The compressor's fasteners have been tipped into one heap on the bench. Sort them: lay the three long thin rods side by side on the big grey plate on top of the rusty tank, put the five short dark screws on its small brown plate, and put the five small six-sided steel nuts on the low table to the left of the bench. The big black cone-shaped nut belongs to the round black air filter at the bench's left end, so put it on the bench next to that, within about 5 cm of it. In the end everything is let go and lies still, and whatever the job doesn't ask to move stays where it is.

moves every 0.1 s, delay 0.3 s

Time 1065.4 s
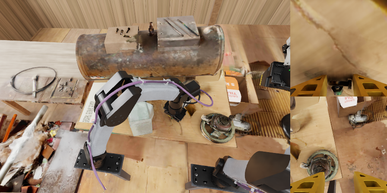C555 R594601330517590541593498464029 L523671338505600506575500434025

L501495500500500499500
L502490501501500498500
L504480501502500496500
L505471502503500494500
L504451502504500492500
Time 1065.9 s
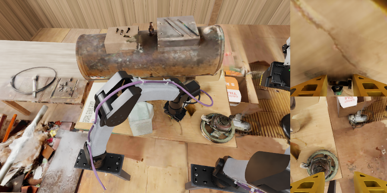C555 R594601330517590541593498464029 L523671338505600506575500434025

L503432501505500490500
L504429502506500489500
L504436501506500489500
L502458500504500492500
L500474499502500495500
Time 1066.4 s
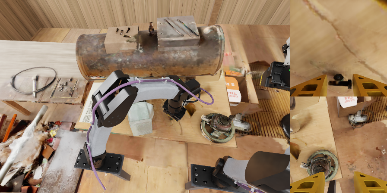C555 R594601330517590541593498464029 L522668337504600506575501434025

L502479500502500495500
L504479501503500494500
L505479502503500493500
L506479503503500493500
L505480502503500494500
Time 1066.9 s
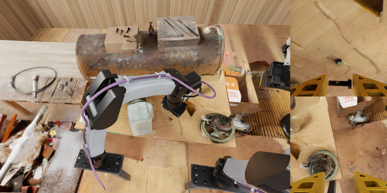C555 R594601330517590541593498464029 L522657337508599508575499434025

L505483502503500495500
L504490502502500497500
L503497502
hold
hold
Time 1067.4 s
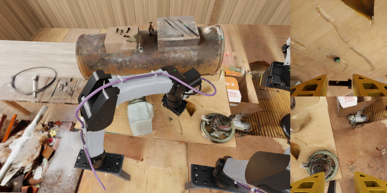C555 R594601330517590541593498464029 L523652337513599510575497433025

L500502500
L500502500
L500502500
L500502500
L500502500
L500502500
L500502500
L500502500
L494489504501499498500
L487477508502499496500
L476459514505497494500
L467443520506496492500
L459438524507494491500
L456442525507494493500
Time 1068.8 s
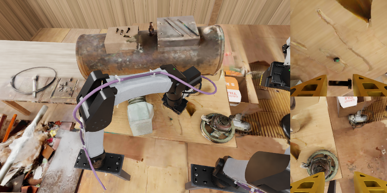C555 R594601330517590541593498464029 L522649338515598511575496434025

L456448526507494494500
L457451527508495495500
L457452529508494495500
L457451530509494496500
L459450530509493496500
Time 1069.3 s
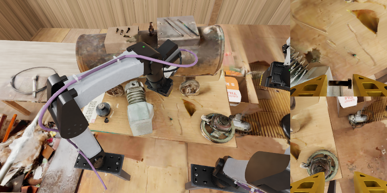C555 R594601330517590541593498464029 L508627349524594523582493444025

L459449528510494496500
L459449526510494496500
L458449525511494497500
L458449525512494497500
L458452527512493498500
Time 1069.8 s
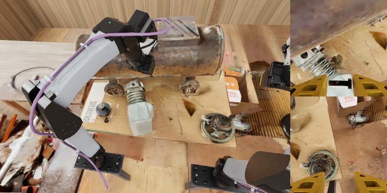C555 R594601330517590541593498464029 L492608363525589537589493455025

L462464527510494499500
L467475529508495501500
L473487531505496502500
L474495535504496503500
L473496538505496503500
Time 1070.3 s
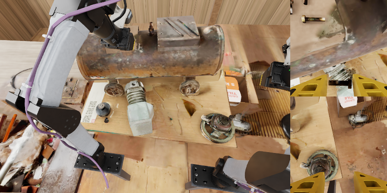C555 R594601330517590541593498464029 L476587372525580555594494467025

L473497538505496503500
L482498529504499502500
L489507526501500502500
L493513524499501502500
L494516526
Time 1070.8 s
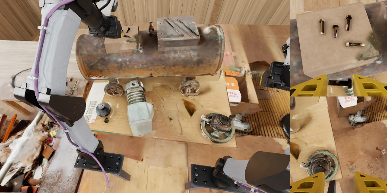C555 R594601330517590541593498464029 L464581385517576563597498477025

L494517525498501502500
L495513522
L498510519500501501500
L498510515
L499509514500501501500
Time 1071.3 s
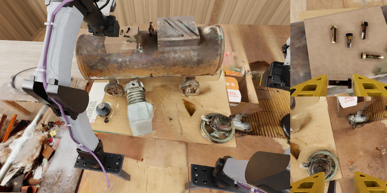C555 R594601330517590541593498464029 L461585392514578561598499479025

L499509514
L499511515
L499511515500501501500
L499510514
L499511515500501501500
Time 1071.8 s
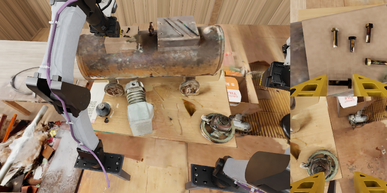C555 R594601330517590541593498464029 L461588393514580559598499479025

L499510514
L499509514
L499508513
L499506512
L499506512
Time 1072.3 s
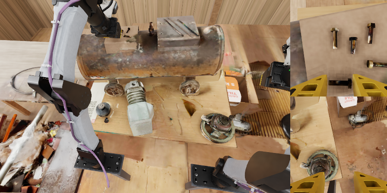C555 R594601330517590541593498464029 L461589394513580558598499479025

L499506512
L499504510
L499503506
L500502503
hold
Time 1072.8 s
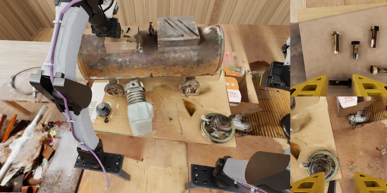C555 R594601330517590541593498464029 L461590396513580558598500479025

hold
hold
hold
hold
L500500499499500500514
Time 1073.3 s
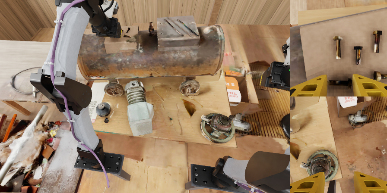C555 R594601330517590541593498464029 L461591398513580559598500478025

L500500499499500500511
L500500499499500500506
L500498498
L499498498
L499498497
L499494495501500500500
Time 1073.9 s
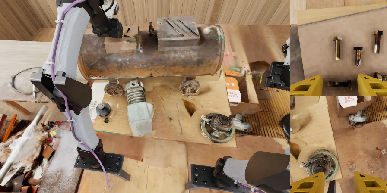C555 R594601330517590541593498464029 L461591398513580558597500478036

L498489493502500500500
L498480488505500499500
L497472484507500499500
L505469474508506501495
L512465463509512503495
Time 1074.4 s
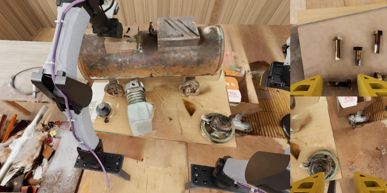C555 R594601330517590541593498464029 L461591398513580558597500478036

L522473457507519506494
L531486455503524509494
L534501458499526511494
L532511462497527512494
L529515463497526512494
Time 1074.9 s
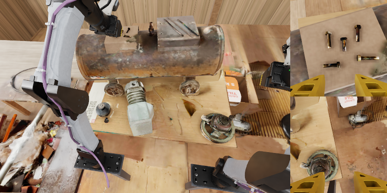C555 R594601330517590541593498464029 L464583390518576562595504468029

L528513462498527512494
L528511461499527511495
L527512462499527510500
L526516464499527510500
L525519465499527510500
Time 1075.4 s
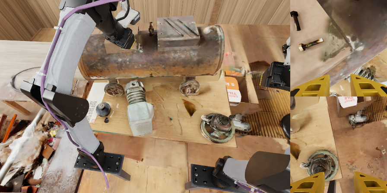C555 R594601330517590541593498464029 L478590379525582551578514438018

L526521467499527510500
L526520469500527509500
L527519471501528508500
L527520473501528507500
L528521474501528506500
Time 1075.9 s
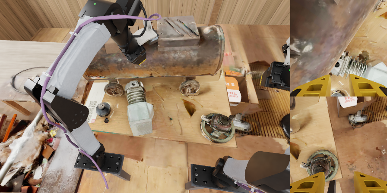C555 R594601330517590541593498464029 L489600367527589536550519416017

L528523475501527506500
L528526476501527506500
L529529477501527506500
L529533479500527506500
L529537480499526506500
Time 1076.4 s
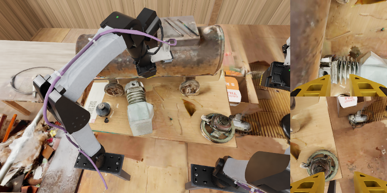C555 R594601330517590541593498464029 L499611358527593524517520404017

L528540481499526507500
L527541480499525507500
L526541479499525506500
L524542479499524505500
L522543479499523505500
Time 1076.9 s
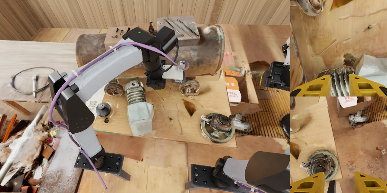C555 R594601330517590541593498464029 L509623350525596515484519403017

L520543478499523505500
L519544478499523505500
L516544477498521505500
L513541479498519504500
L509531483498515503500
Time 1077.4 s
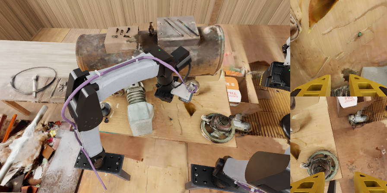C555 R594601330517590541593498464029 L516636344521598508459516410017

L505527486499511502500
L503525489499508501500
L500526488498506502500
L500524489498505502500
L500521489498504502500
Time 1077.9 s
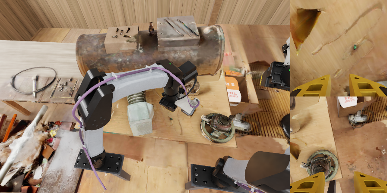C555 R594601330517590541593498464029 L521649339518598503440514421017

L500519489498504502500
L499518488498504502500
L498519488498503503500
L497519487497503503500
L497517488497503503500
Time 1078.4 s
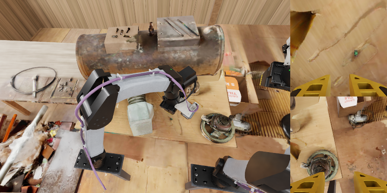C555 R594601330517590541593498464029 L522655338518598503438514423017

L496514489498503503500
L496511489498503502500
L496510489498502502500
L495509488497502503500
L496508489497502503500
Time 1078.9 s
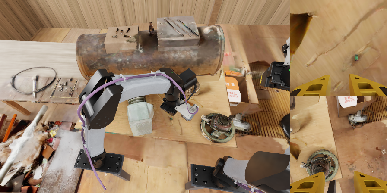C555 R594601330517590541593498464029 L523658338518598503437514424017

L496507490498502502500
L497505493
L497503496
hold
hold
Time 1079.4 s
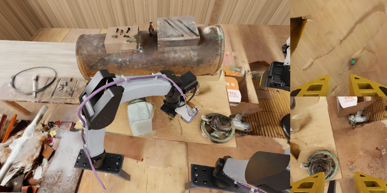C555 R594601330517590541593498464029 L522660336517599501435512425017

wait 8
L499508499499500502500
L497515497497500504500
L496521496497500506500
L495525495496500507500
L496521496497500506500
L496517497497499505500
L496514498498499504500
L496515498498499504500
